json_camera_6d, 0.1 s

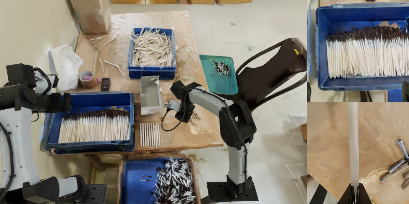R 155 93 973, 1 57 82, 49 -72 49, 6. L -362 10 702, -1 8 100, 100 -3 2, 98. Camera 950, 1 -55 -84
{"right": {"position": [0.155, 0.093, 0.973], "rotation": [-0.873, -0.393, 0.289, 0.488, -0.720, 0.493], "gripper": 0.006}, "left": {"position": [-0.362, 0.010, 0.702], "rotation": [-0.036, -0.996, 0.079, 0.999, -0.035, 0.017], "gripper": 0.098}}

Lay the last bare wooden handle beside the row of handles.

{"right": {"position": [0.087, 0.124, 0.961], "rotation": [-0.526, -0.705, 0.476, 0.851, -0.437, 0.292], "gripper": 0.001}, "left": {"position": [-0.362, 0.010, 0.702], "rotation": [-0.036, -0.996, 0.079, 0.999, -0.035, 0.016], "gripper": 0.098}}
